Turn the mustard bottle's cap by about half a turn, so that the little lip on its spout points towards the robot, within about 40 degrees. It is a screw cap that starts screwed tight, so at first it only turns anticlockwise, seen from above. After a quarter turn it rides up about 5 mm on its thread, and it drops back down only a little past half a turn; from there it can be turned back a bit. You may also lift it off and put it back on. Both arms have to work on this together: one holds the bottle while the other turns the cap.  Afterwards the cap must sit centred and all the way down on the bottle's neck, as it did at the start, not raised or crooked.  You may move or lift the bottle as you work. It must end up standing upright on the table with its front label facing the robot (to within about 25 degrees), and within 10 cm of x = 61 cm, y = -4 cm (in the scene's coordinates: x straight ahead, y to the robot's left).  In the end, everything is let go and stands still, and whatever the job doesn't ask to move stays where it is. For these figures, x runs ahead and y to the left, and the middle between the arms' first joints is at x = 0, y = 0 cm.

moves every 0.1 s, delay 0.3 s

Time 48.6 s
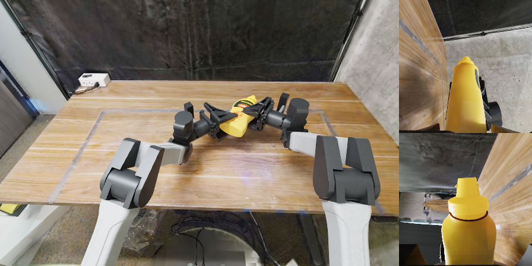C547 R535624391419503558507600505043 L532625382585493552498401489074

L485502492
L471501486
L460497483
L451486484501498501500
L447480485501497501500
L454466495502495501500
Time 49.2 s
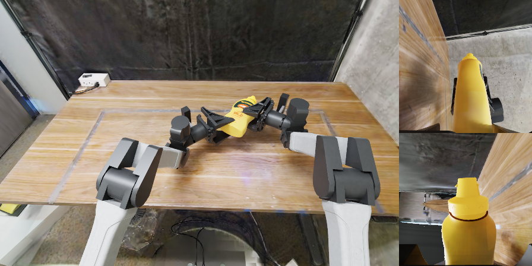C547 R535624390419503558507600505043 L525627378585494552499401490074

L461456504503493502500
R492498494509499496490 L471449512502492503500
R484498488516498492490 L476447516503490504500
R476496483524497488490 L479447518503489505500
R472486482530497486490 L480443522505488506500
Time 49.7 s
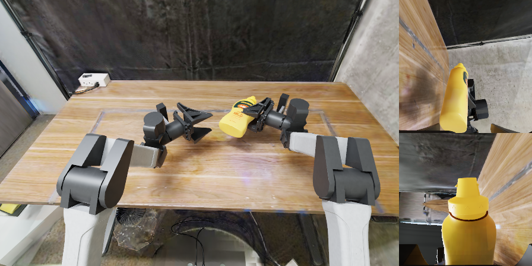C547 R535625390419503558507600505043 L507615377581497559502400493074

R472476484534498484490 L480440522506487506500
R474473486536499484490 L480437520507487506500
R476475487537500484490 L481441516505487507500
R477480487536500484490 L482446514504488507500
R477484487535500484490 L482451510503488508500
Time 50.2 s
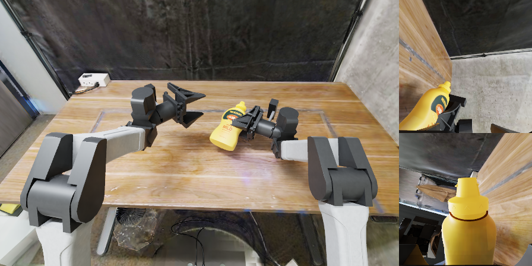C547 R524630381415502552519594528043 L502602382575506566509400499074

R477484488535500484490 L483455508503488508500
R477482488536500485490 L483458504502489509500
R477481488537500485490 L484460502501490509500
R477481488537500485490 L485463499501490510500
R477481489537500485490 L486466496500491510500
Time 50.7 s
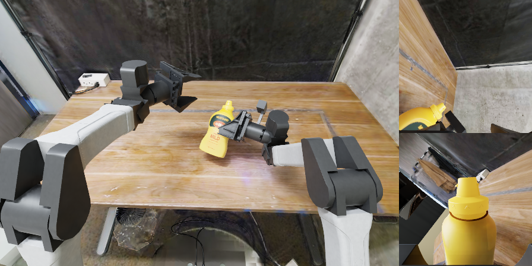C547 R512629372412499547534569563043 L497587383565520574520402509074

R477481489537500485490 L487471492499492511500
R478481490537501485490 L489474490499493511500
R478481490537501486490 L489477487498494511500
R478481491537500486490 L491480485497495512500
R479481491536500486490 L492483481496496513500
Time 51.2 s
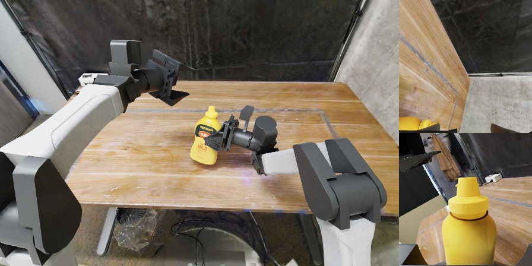C547 R500629364409500542539535585043 L492581379554537575531408523074

R479481491536501487490 L492485479496496513500
R479481491536501487490 L491488476496497514500
R479482491535501487490 L490490474495498514500
R480482492535501487490 L489493471494499515500
R482481493534501488490 L488495469494499515500
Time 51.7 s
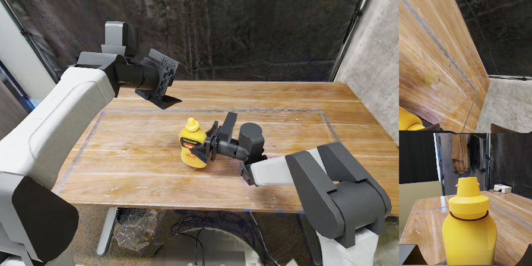C547 R489629356407502537537495593043 L489581368544558568544420540074

R490482499526502492490 L487499465493500516500
R498482505517503495490 L486502462492501517500
R504483508511503498490 L486507462490502517500
R504481508509503500490 L485512464490503517500
R504481507507503501490 L488516474492503514500
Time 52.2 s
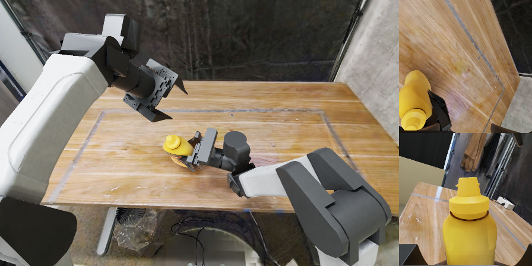C547 R481629351406505534530463588043 L484585351531579553558440555074

R504481506506503501490 L491519483495503512500
R503483505505502501490 L494521490496502509500
R502489503504501501490 L496523493496502507500
R500496502 L497516498498501505500
L497508500500501503500
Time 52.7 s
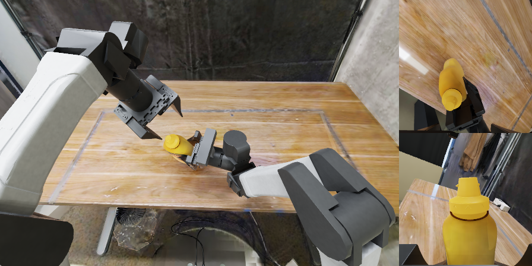C547 R482626352407504536531459586043 L481590340521588542568456559074

L498502501
hold
hold
hold
hold
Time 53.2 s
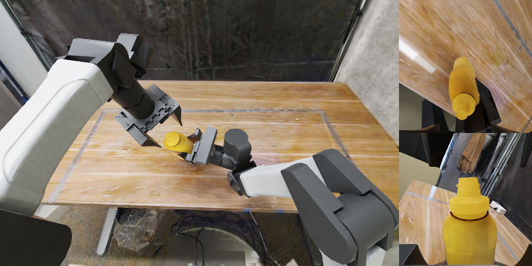C547 R482624352407502537532457584043 L480595338518590539570460560074

hold
hold
hold
hold
L500506504500500501493
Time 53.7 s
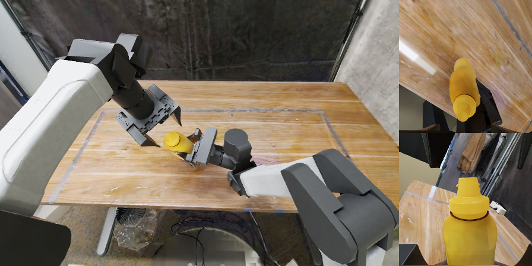C547 R482624352407502537532456584043 L479595339517590539570461559074

L498512507500500501493
L498512506
L498514504
L498512506
L498513505
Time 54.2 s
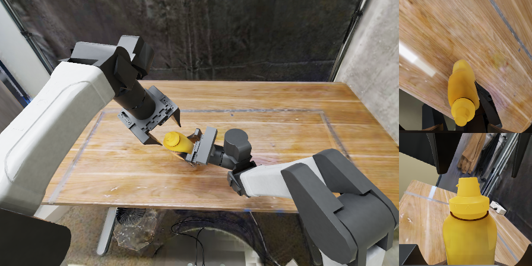C547 R482624352407502537532456584043 L480598340517590540571461558066

L499511505
L499509504
L499509504
L499512505
L499514505
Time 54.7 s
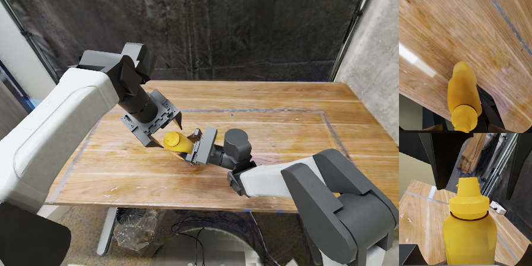C547 R482624352407502537532456584043 L480601341517590541571461558066

L499512503
L499509503
L499507502
L498506503
L498506503
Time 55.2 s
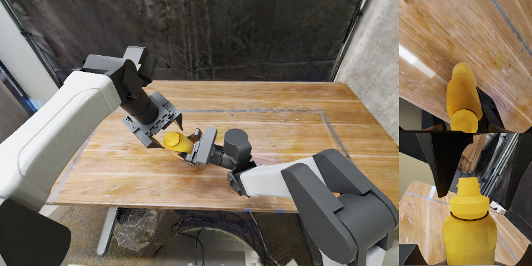C547 R482624352407502537532456584043 L480603342517590541571460558066

L498506503
L499506502
R501502500 L500506502
L500506502
L500506502
L500505502
L500502501
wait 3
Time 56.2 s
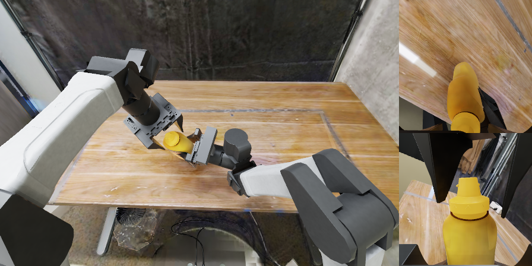C547 R482624353407502537532456584043 L480604343516590539572462558066

L498498501500499500460
L497496502500499500460
L498496502500499500472
L498496502501499500487
L498495502501497499488
L498495502500494498488
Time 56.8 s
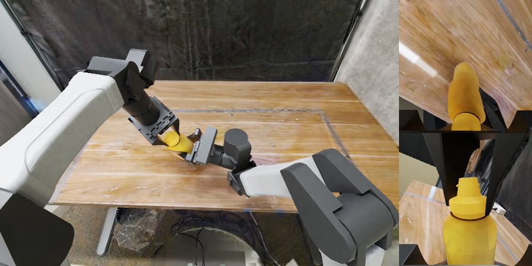C547 R482624353407502537532457584043 L480605343516591539572462559037

L498495502499489495490
L498495502498484493490
L498496502497477490490
L498496502496472487490
L498497502496468486490
R500496500 L498496503496467485490
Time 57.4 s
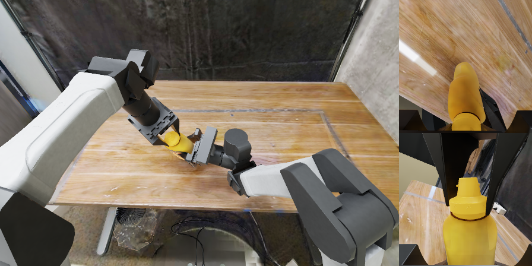C547 R482624353407502537532457584043 L480605343516591538567462563037

R500496500 L498497504496468486490
R500496500 L498498504496470487490
R499496498 L498498501497477490490
R499496497 L498498500498482492490
R498496497 L497498500499488495490
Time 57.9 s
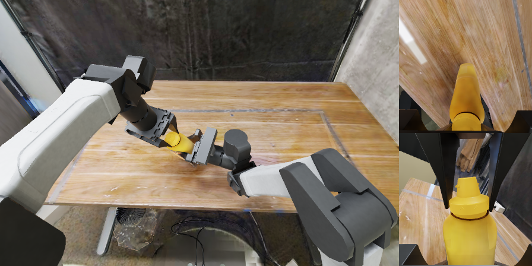C547 R483625354408503539534456583043 L481606344516591539537458583037

R498496497 L497499499499492497490
R499497497 L497498499500495498490
R498497497 L497498499500496498490
R498497497 L497499499500497499490
R498497497 L497499499
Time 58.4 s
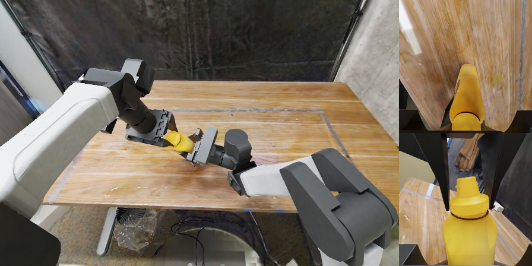C547 R483625354408503539534456583043 L481606344516591539524458588037

R499497498 L497499499
R499497499 L498498500
R499497499 L498499500
R500497500 L498499501
R500497500 L499499501
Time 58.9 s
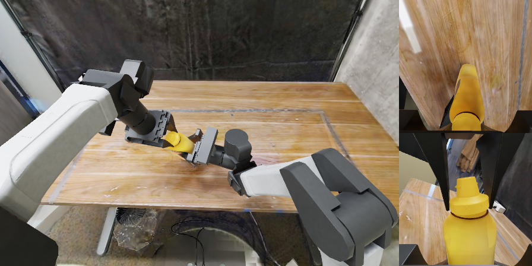C547 R483625353407503537533457584043 L481606344516591539522458588037

R500497500 L499499501
R500497500
R500497500
R500497500
R500497500
R500497500
R500497500 L500499500501500500516
R500497500 L500499500501500500516
R500498500 L500499500500500500513
R501506502 L502500497
R501513503497502498490 L503499497
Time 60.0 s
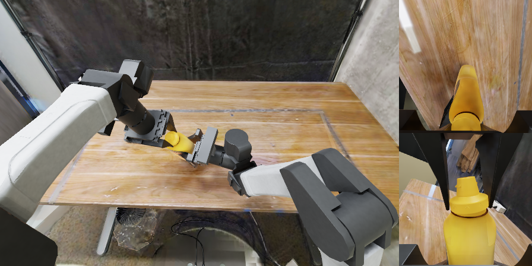C547 R482623353407501536532456584043 L480605345516590540521457588055

R502513503497502498490 L503499497
R502513503497502498490 L503499497
R501511503497502499490 L502498497
R501510503 L500497498
R501510503 L499495499
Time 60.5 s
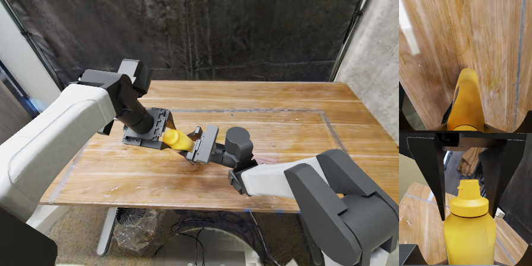C547 R482621352407501536532455584043 L479605345515590540521457588053

R501510503 L498494500
R501508502 L498493501
R501505502 L499493502
R501502501 L500492503
L501492503
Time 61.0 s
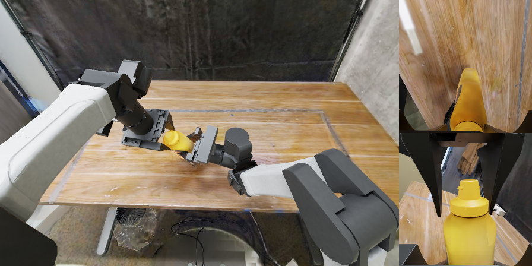C547 R482623353407502537532456584043 L478606344514591538520460589053

L501492503
L501492503
L501494502
L501497501
hold
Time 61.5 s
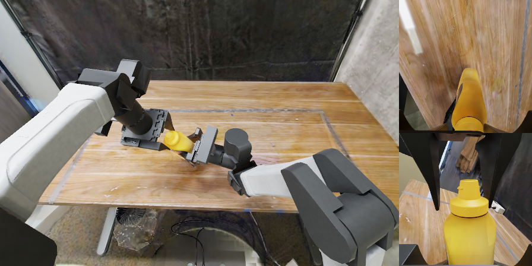C547 R482624353407502538533457584043 L478605344515591539520459589053

hold
hold
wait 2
L502500501501500500471
L503501502500500500471
L503501502500500500486
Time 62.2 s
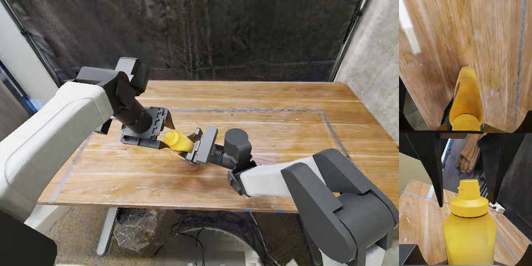C547 R482624353407502538533457584043 L479604344516591539521458588053

L503501502500500500489
L503502502501502501489
L503503502501504502489
L503504502502508504490
L502504503502512506490
L502504503503516508490
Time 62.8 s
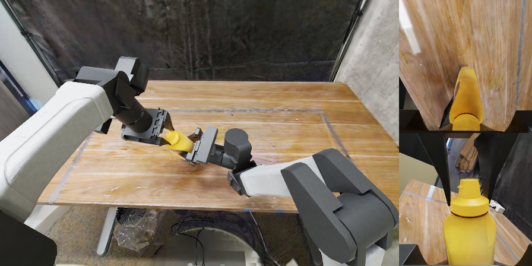C547 R482624353408502538533457584043 L479604344516590540522458588036

L502506503503519510490
L502507502502519510490
L501507502502517509490
L501506502502514508490
L501507502501512507490
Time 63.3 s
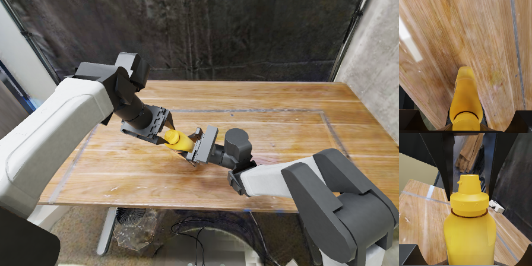C547 R483624354408502538534457584043 L479603344516590541541456580036

L502508502500508505490
L502509503499504503490
L502510503498502503490
L502510503498501502490
L502511503
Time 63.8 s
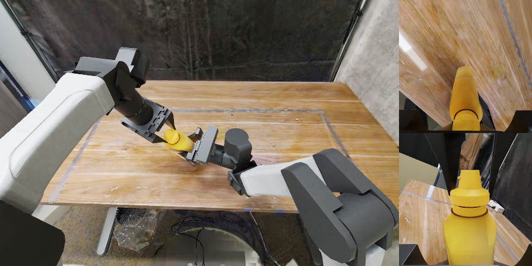C547 R483624354408502538534457584043 L478602344517589542554456572036

L502509502
L502506501
L502505501
L502504501
R499498499 L501504501
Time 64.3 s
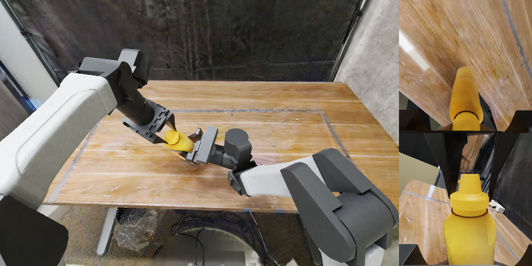C547 R483624353408502538533457584043 L479603344516590540555458572036

R498498499 L500504500
R499497499 L501503500
R499497499 L500503500
R499497499 L500503500
R498497499 L500503500
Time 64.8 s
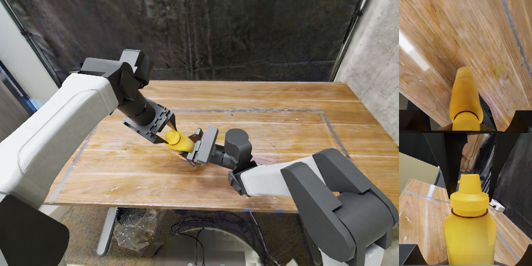C547 R483625354408503539534458584043 L479604345516590540555458572036

R498497499 L500503500
R498497499 L500503500
R498497498 L500502499
R498497498 L500502499
R498497498 L500502499
R498497499 L499502499
R498497499 L499502499
R498497499 L500502499499497499490
R498497499 L500502500498495498490
R498497499 L500503500498491496490
R498497498 L499503500497487494490
R498496498 L499504499496482492490
R497493498503498501490 L499501499496479490490
R497492498503497501490 L499501500496479490490
R497492498503497501490 L498500500496480491490
